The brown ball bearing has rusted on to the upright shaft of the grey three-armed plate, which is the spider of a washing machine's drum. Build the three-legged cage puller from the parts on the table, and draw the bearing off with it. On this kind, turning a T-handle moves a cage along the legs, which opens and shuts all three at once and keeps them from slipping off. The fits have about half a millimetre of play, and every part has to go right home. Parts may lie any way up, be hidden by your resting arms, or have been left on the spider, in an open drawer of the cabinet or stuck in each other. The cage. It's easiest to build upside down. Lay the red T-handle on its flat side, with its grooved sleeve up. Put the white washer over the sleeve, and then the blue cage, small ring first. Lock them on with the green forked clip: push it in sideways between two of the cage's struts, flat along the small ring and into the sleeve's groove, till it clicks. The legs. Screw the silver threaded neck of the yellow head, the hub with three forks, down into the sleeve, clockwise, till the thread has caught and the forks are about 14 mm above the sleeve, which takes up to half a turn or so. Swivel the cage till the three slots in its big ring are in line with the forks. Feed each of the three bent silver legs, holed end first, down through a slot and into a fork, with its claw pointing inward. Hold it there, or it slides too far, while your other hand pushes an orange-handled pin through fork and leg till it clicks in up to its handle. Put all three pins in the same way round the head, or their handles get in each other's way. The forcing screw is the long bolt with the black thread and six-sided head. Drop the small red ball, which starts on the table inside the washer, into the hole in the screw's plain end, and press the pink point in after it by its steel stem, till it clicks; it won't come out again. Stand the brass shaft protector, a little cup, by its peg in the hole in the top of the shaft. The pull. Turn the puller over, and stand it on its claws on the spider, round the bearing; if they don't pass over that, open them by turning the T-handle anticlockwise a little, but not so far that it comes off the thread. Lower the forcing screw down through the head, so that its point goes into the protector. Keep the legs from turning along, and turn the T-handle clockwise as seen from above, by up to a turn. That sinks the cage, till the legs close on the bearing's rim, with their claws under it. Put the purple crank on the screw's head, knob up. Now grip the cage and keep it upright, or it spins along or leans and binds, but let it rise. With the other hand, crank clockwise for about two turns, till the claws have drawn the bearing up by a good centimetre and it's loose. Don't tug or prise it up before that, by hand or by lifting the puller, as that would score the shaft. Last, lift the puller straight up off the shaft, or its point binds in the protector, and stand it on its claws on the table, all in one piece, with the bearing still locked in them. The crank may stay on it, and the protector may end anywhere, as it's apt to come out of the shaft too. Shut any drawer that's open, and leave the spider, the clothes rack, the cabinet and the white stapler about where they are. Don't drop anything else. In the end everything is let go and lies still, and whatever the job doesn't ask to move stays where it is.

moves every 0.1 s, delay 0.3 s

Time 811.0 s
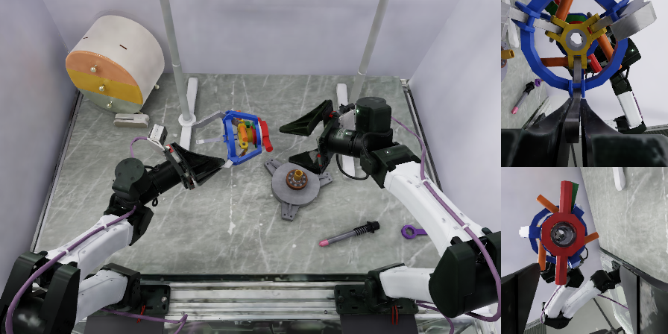C559 R528674372421538548528592473089 L492676360580492559501401485009

R489489505503498508500
R488491502504498506500
R488493501504498505500
R488494501504498505500
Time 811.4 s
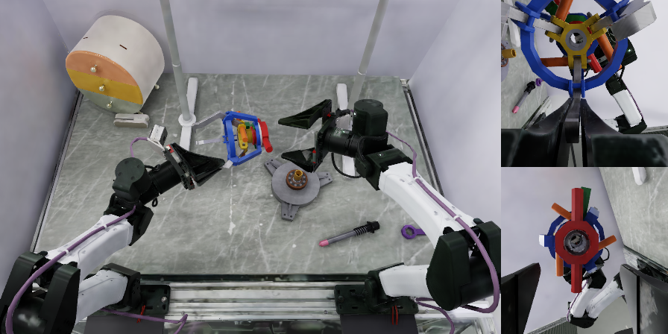C559 R526673375419532549514592464089 L492676360580493559502401486009

R492495502504499504500
R495495502505499503500
R498495501505499502500
R498495500505499502500
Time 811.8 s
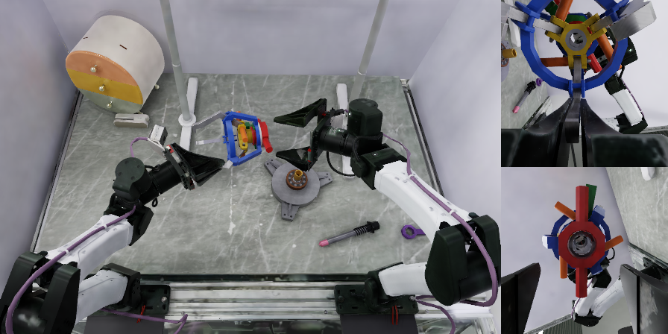C559 R523673375417529547511592463089 L492677360580493559502401486009

R498496500505499502500
R498496500505499502500
R498496500504499501500
R499497499503499501500
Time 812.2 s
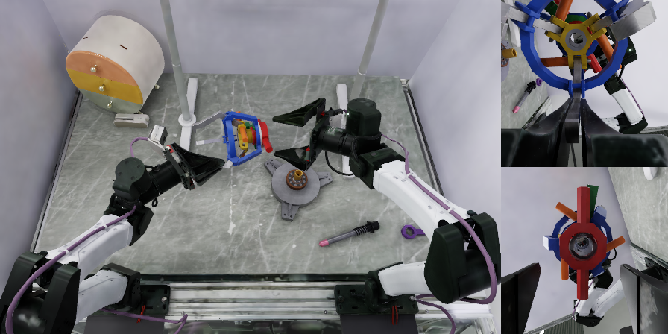C559 R523673376417529547510592463089 L492677360580493559502401486009

R499498499
hold
hold
hold
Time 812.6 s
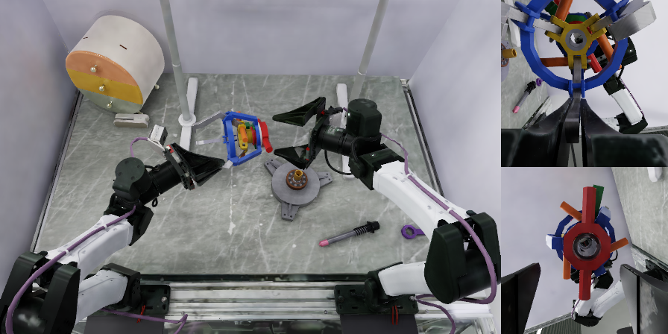C559 R522672376416526548509594466089 L492677360580493559502401486009

hold
hold
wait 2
R495506500497503499500
R491510501494506498500
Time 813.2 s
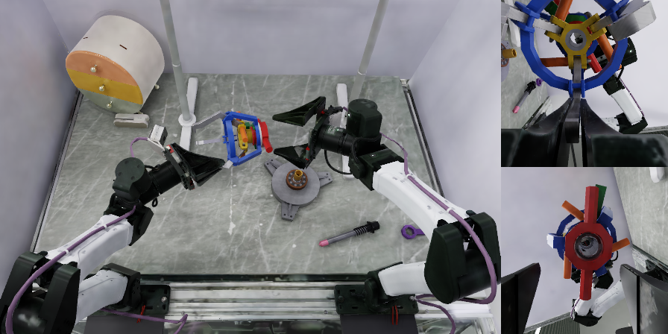C559 R522671376416525548509594467089 L492677360580493559502401486009

R493510502494506498500
R494508508495507499500
R497508513496507499500
R495509513497506499500
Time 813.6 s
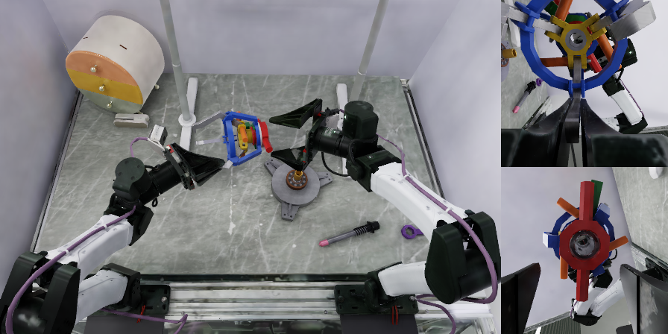C559 R520673374416526547510593465089 L492677360580493559502401486009

R496506512498505499500
R495500511500504500500
R496497512501504500500
R494496513502504501500
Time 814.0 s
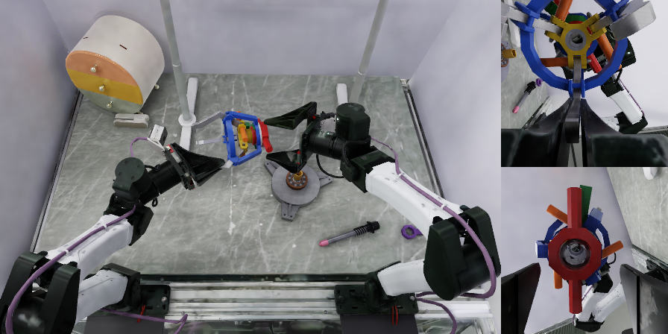C559 R518676375417530548510591461089 L492676360580493559502401486009

R494495514502504501500
R496491513503504501500
R498489511503504501500
R499488510503504501500
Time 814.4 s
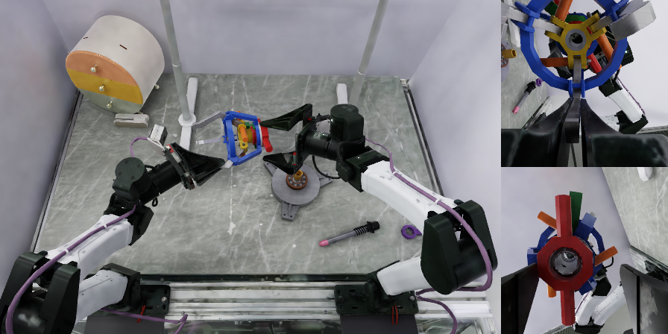C559 R516679376418531547511591459089 L492676360580493559502401486009

R499488510503504501500
R499488509503503501478
R500488509503503501478
R500490508503503501484
